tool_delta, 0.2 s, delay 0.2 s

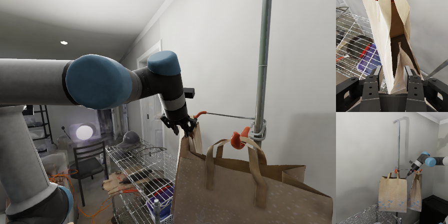R 47 159 495, 20 80 56, 89 9 -44, 32. Camera 554, -1 16 99, 100 3 0

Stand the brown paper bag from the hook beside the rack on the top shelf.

R495500530500500500501
